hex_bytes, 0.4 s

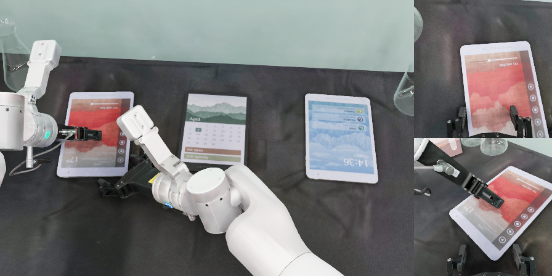R -158 822 477, -67 54 51, 66 11 74, 70. L -251 819 555, 17 85 49, 99 -14 -9, 70. Camera 840, 0 83 56, 100 0 0

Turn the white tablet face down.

8057FE8067FE7FF80400064D81F7267954F7920000
